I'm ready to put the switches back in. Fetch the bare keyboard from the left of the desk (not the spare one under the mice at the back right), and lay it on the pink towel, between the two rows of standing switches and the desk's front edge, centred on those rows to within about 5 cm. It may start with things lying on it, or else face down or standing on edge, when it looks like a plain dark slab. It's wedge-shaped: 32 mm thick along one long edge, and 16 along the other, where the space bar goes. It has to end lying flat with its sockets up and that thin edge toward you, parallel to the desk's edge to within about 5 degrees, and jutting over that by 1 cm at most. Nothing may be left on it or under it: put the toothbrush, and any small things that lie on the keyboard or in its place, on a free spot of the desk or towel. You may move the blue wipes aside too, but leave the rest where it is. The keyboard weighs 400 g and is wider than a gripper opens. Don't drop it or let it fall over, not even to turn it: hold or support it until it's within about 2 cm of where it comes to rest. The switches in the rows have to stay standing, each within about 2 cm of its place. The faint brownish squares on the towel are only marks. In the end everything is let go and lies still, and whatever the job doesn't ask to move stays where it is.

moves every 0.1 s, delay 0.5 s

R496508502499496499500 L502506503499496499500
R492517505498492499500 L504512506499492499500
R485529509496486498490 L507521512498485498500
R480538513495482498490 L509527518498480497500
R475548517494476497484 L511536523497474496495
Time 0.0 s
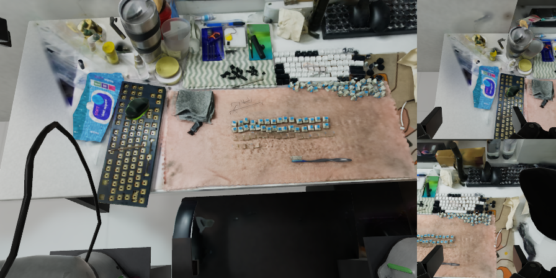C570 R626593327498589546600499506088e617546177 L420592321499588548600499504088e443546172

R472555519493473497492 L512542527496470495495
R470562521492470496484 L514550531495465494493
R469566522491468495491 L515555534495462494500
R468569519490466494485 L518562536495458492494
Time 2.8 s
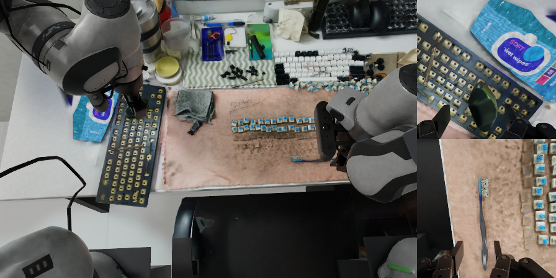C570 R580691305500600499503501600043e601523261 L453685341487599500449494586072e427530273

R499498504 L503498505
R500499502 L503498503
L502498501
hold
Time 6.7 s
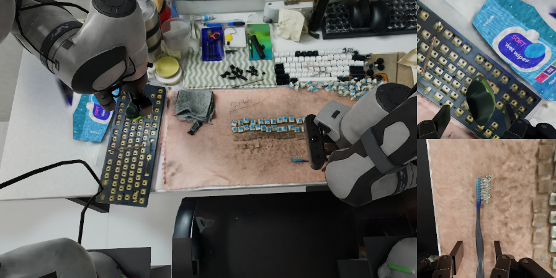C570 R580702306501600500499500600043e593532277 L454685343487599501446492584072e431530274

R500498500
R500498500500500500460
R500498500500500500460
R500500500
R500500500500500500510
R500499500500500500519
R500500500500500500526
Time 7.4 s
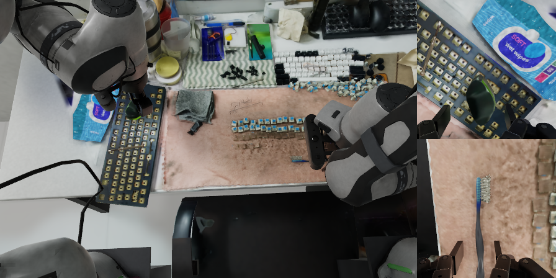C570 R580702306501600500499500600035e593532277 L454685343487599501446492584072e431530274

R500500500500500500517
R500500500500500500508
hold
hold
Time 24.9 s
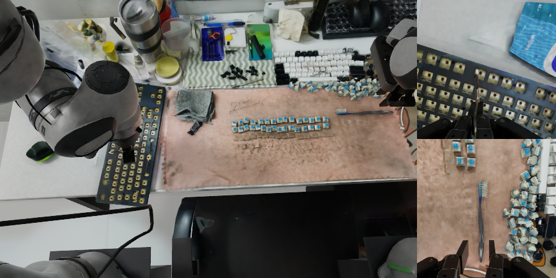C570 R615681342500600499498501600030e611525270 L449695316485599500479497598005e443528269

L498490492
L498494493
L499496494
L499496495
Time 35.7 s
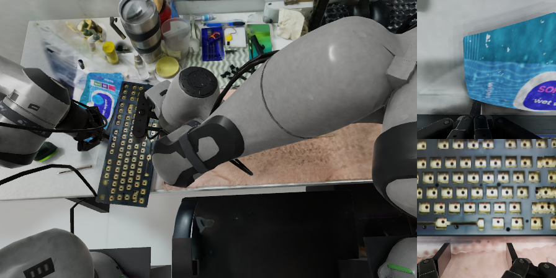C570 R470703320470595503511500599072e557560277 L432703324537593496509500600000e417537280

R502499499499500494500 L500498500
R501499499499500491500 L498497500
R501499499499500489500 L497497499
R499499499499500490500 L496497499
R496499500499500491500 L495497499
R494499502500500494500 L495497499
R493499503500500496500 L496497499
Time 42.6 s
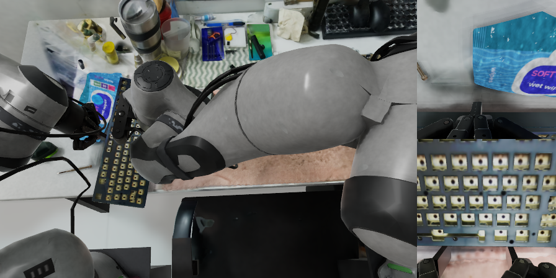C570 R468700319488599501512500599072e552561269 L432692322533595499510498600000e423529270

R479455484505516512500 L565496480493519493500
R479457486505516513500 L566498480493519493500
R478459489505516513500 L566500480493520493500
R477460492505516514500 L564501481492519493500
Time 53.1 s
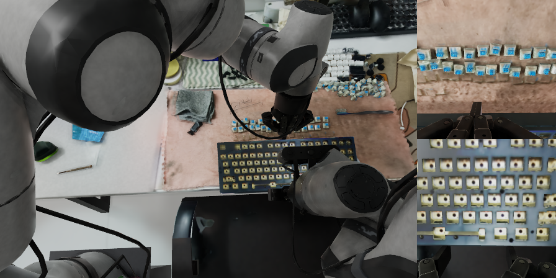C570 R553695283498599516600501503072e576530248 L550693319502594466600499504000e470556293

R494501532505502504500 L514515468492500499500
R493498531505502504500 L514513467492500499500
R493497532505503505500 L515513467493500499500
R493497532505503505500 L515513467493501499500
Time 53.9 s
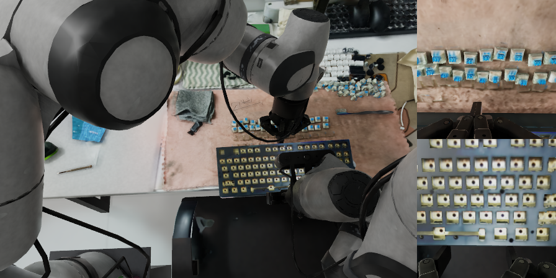C570 R553701282498599516600501506072e569535251 L550698319500593464600501505000e471559294

R493492532505503505500 L515511467492500498500
R493491531505503505500 L515510467492501498500
R493491531505503504500 L515510467492501498500
R494491531505503504500 L515510467492501498500
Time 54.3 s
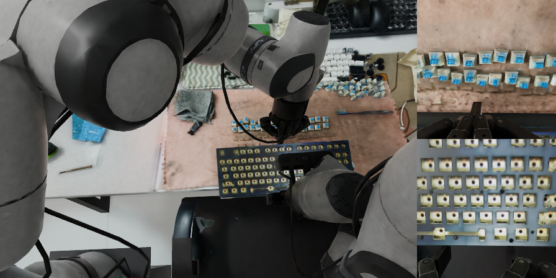C570 R553703282498599517600501506072e567536252 L550700319500594465600502505000e472560294

R494491531504503504500 L515509467492501498500
R494491531504503504500 L515509467492501498500
R494491531504503504500 L515509467492500498500
R494491531504503504500 L515509467492500498500
R494491531504503504500 L515509467492500498500
R494491531504503504500 L515509467492500498500
R497492522504503503500 L514507476494500498500
R500493514503503502500 L512506485495500498500
R503493505502502501500 L510504494496500498500
R506494496501502500500 L509503503498500498500
R508495489500502499500 L507501511
R510495483499501498500 L506500518500499498500
R510495484 L506499517
R510495487 L505498513
R509495491 L505493510
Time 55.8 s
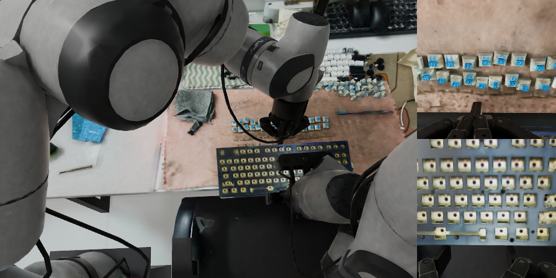C570 R552703283498599517600501505072e566537252 L550700319500594465600502505000e472561295

R508494493 L505488509
R508494494 L504479511
R508494494 L504471513498501498500
R506494494 L500465512498500497500
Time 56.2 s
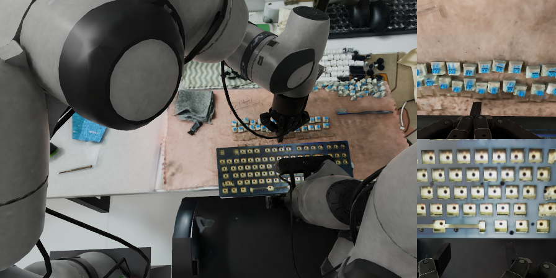C570 R553703280498599517600501505072e566537251 L550699322500594466600502506000e472561295

R503494496 L496462511498500497500
R501494498 L497472506497500496500
R500495499 L499483501496500496500
R500497501 L502493496496500496500
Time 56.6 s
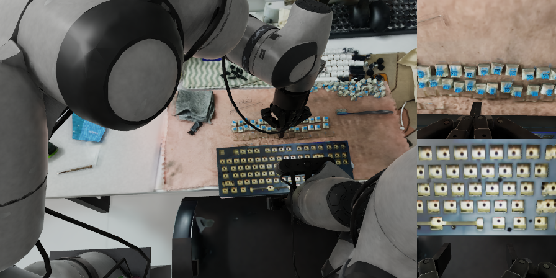C570 R554704279499599517600500504072e566537251 L550695325499594467600503505000e471559294

L504499494495500495500
L504500493495500495500
R500502502 L505499495496500495500
R500502502 L504499497497501496500
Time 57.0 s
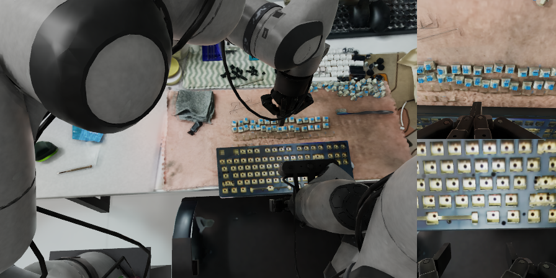C570 R555702278500599516600500503072e568536250 L548685329498595468600504506000e470555292

R500502502 L503500499498501497500
R500502502 L503501500
R500502502 L502502500
R500502502 L502502500
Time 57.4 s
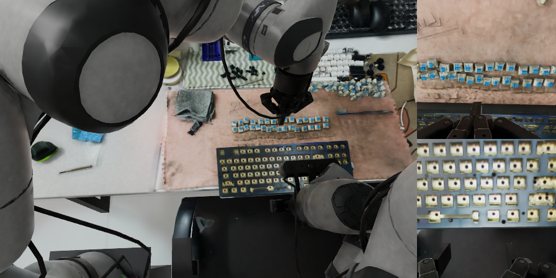C570 R555702278499599516600500504072e569535250 L549685328500594466600502506000e469555292

R500502502 L502503500
R500502502 L502502501
R500502502 L502502501
R500502502 L502501502
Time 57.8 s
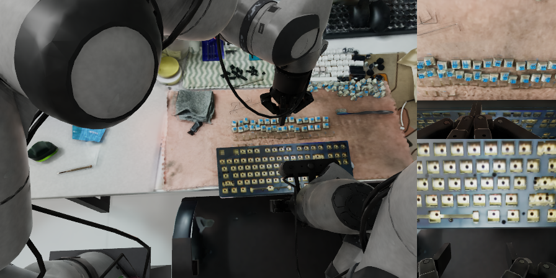C570 R555702278499599516600500504072e569535250 L549685328502594465600500505000e468554293

R499502502 L502500503
R499501502 L502500503
L502500503
L501500502
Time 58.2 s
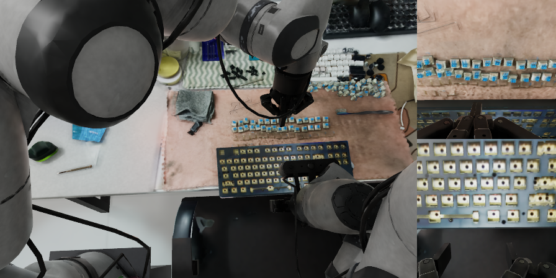C570 R555702278500599516600500504072e569535250 L549685327502593464600500505000e468555293

hold
hold
hold
R496500505 L493490500
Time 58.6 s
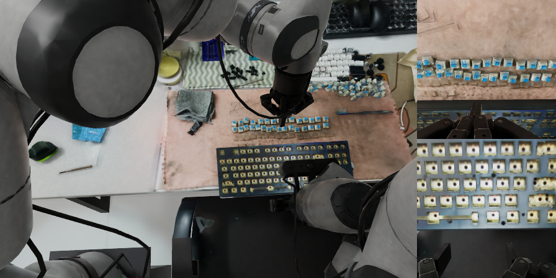C570 R555702278500599516600500504072e568535250 L549685327502593464600500505000e468555293

R493501510501500501500 L486480500
R492501514 L472470499
R493502516 L459462497
R496502516 L444464493
R498501515 L435469489
R499501514 L429477486
R499501516 L428483483
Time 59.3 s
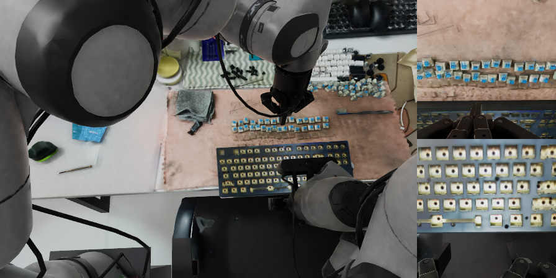C570 R553702280499599517600500504072e568536251 L549683329503594465600499505000e466553292

R498500518 L428487483
R498500520 L429489483
R498500521 L431489484
R498500522 L432490486
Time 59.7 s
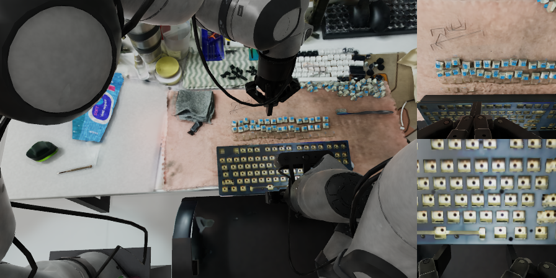C570 R552702284499599517600500504072e568536253 L535676331503593464600498505000e459546289

R498500519 L432490487
R499500516 L432491488
R499501511 L433491488503499501500
R499501509 L435492488503499501500
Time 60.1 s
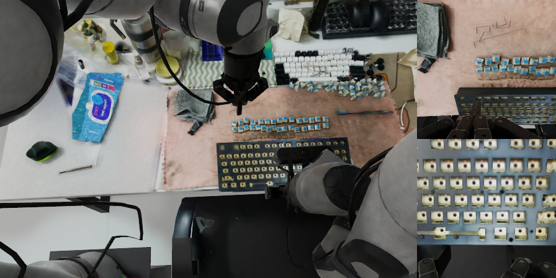C570 R552702286499599517600500504072e568536254 L516673330502593462600500505000e451539284

R500498499 L444493489503499501500
R501496489 L452493489
R501485484 L468494490
R502475479 L481495491
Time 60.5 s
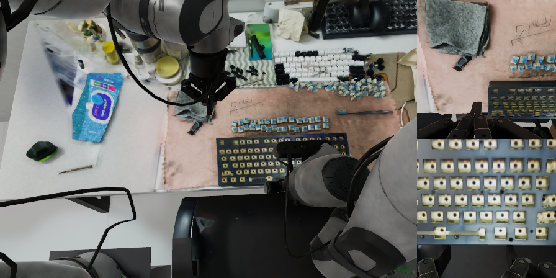C570 R552702289499599517600500504072e569536256 L498672330502593462600500504000e445533279

R502462480 L490496491
R501452481 L493497492
R500452482 L494498493
R500455479496500502500e560471444 L495498495
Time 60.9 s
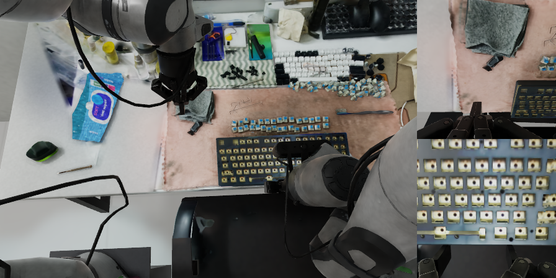C570 R552702288499598517600500504072e570534252 L483671330502593463600500505000e442530274

R501468479496499502500e548479459 L497499498
R501478480496499502500e536485471
R500485482496499502500e527490482
R500491485497499502500 L501501501
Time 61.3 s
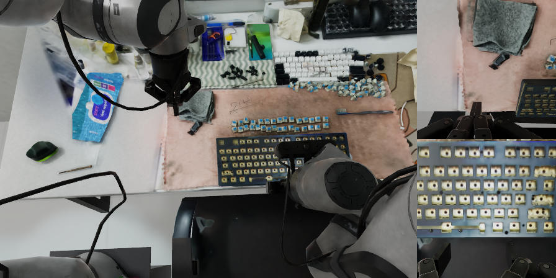C570 R552693289501598521600498503072e575530243 L482670328502593464600500505000e442528271

R501496489497500502500 L502502501
R502498493 L502502501
R501499494 L502502501
R499499494 L502502501
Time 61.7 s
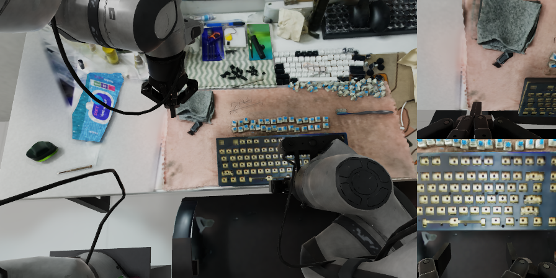C570 R552686286501598520600499504072e583526232 L481669327502594465600500505000e442527269

R498499494 L502502501
R498499496 L502502501
R499499498 L501502501
L501501502
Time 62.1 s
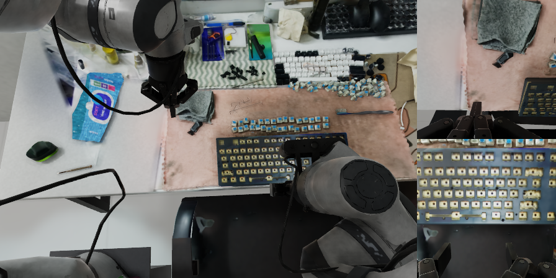C570 R553685285500598519600499504072e586525230 L481669327502594465600500505000e442527269

L501501502
R500499502 L501500502
R500499503 L501500502
R500499503
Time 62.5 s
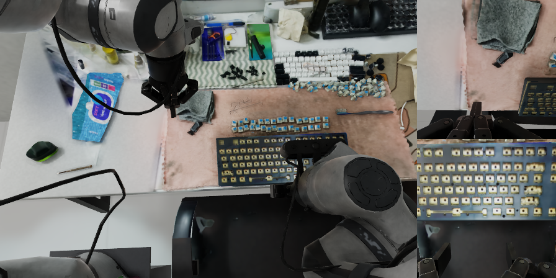C570 R552685283499599516600500503072e587524232 L481669327501594465600500505000e442527269

R500499503
R500500503
R500500503
R500500502
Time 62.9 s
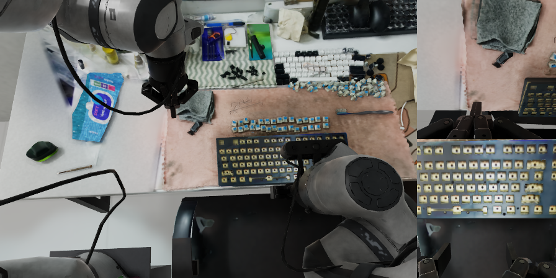C570 R552685283499599516600501503072e588524232 L481670327502594465600500505000e442528270

R500500502
hold
hold
L500500499500500500540
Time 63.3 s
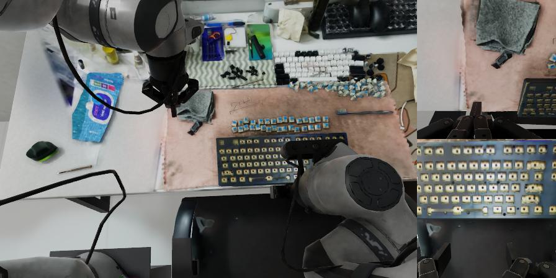C570 R552685283499599516600501503072e588524232 L481670328502594465600500505000e442528270

L500500499500500500540
L500500499500500500540
L500500499500500500540
L500500499500500500540
L500500499500500500540
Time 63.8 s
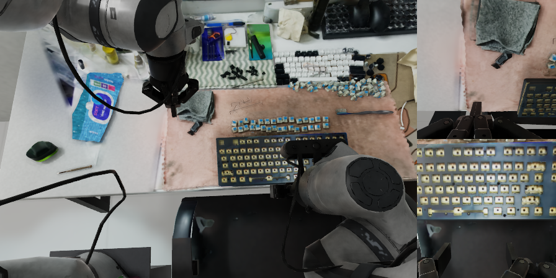C570 R552685283498599517600501504072e588524232 L481670328502594465600500505003e442528270

L499500499500500500540
L499500499500500500540
L499500499500500500531
L499500499500500500522
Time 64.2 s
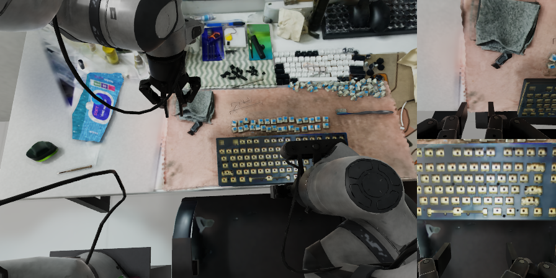C570 R552685283499598517600500504072e587524231 L481670328502594465600500505039e442528270

L499500499500500500513
L499500499
L499500499
L499500499
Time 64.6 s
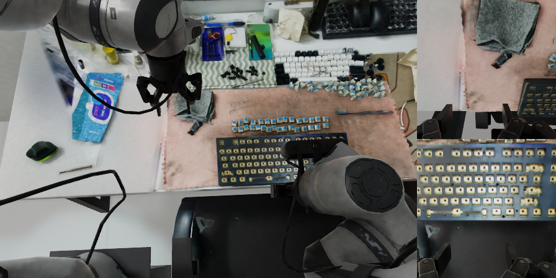C570 R552685283499598517600500504072e587524231 L481670328502594465600500505076e442528270

L499499500
L500499500
hold
hold
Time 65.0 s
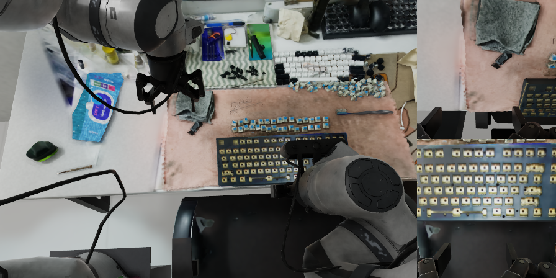C570 R552685283499598517600500504072e587524231 L481670328502594465600500505089e442528270

hold
hold
hold
hold
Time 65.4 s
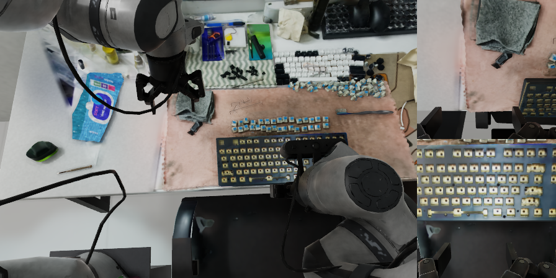C570 R552685283499598517600501504072e587524231 L481670328502594465600500505089e442528270

hold
hold
hold
hold
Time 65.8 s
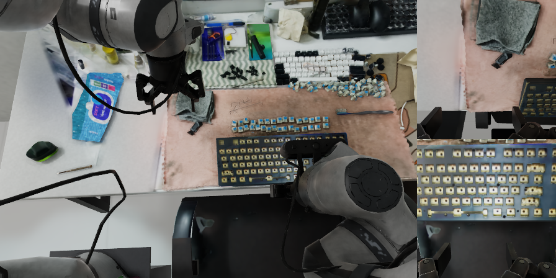C570 R552685283499598517600501504072e587524231 L481670328502594465600500505089e442528270

hold
hold
hold
hold
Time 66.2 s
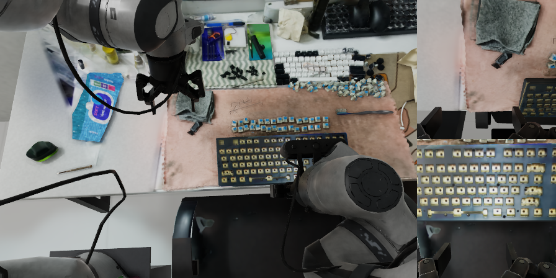C570 R552685283499598517600501504072e587524231 L481670328502594465600500505089e442528270

done
